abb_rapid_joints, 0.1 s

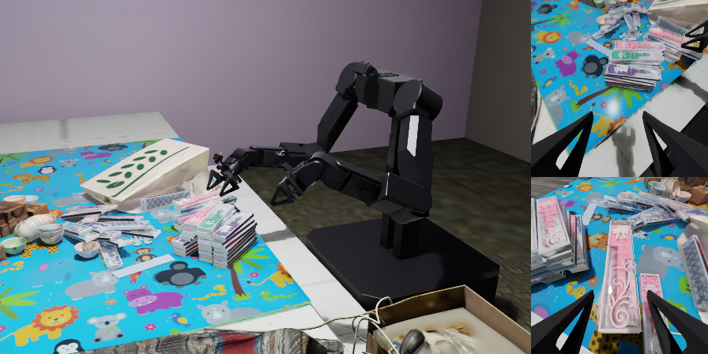R joints -28 10 8 -74 -16 17 48, 599 -168 104, 74 30 -61, 38 -93 0, 77. L joints 31 -36 -9 90 53 -26 -73, 522 276 234, 57 -43 -70, -60 -80 0, 72. Camera 1076 1686 853, -32 -88 -34, -94 34 0
T_ROB_R: MoveAbsJ [-27.9,10.0,8.4,-73.7,-15.9,16.7,47.9], vmax, fine, tool0;
T_ROB_R: g_MoveTo 76.9;
T_ROB_L: MoveAbsJ [31.0,-35.6,-8.7,89.7,53.0,-25.9,-73.2], vmax, fine, tool0;
T_ROB_L: g_MoveTo 71.7;

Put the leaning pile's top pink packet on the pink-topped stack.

T_ROB_R: MoveAbsJ [-28.0,9.9,8.4,-74.0,-15.9,16.6,48.2], vmax, fine, tool0;
T_ROB_R: g_MoveTo 77.8;
T_ROB_L: g_MoveTo 71.9;
